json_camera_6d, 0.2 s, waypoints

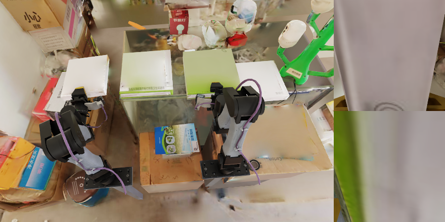R 237 -101 1007, -3 -71 70, -3 -70 -71, 90. L -385 -93 901, -8 -87 49, 4 49 87, 31. Camera 896, -2 -47 -88
{"right": {"position": [0.237, -0.101, 1.007], "rotation": [-0.999, 0.042, 0.004, -0.033, -0.700, -0.713], "gripper": 0.090}, "left": {"position": [-0.385, -0.093, 0.901], "rotation": [0.996, -0.087, 0.001, 0.043, 0.490, 0.870], "gripper": 0.031}}

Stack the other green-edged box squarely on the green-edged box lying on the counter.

{"right": {"position": [0.236, -0.114, 0.996], "rotation": [-0.999, 0.042, 0.003, -0.030, -0.673, -0.739], "gripper": 0.084}, "left": {"position": [-0.385, -0.093, 0.901], "rotation": [0.996, -0.088, -0.001, 0.044, 0.490, 0.870], "gripper": 0.000}}
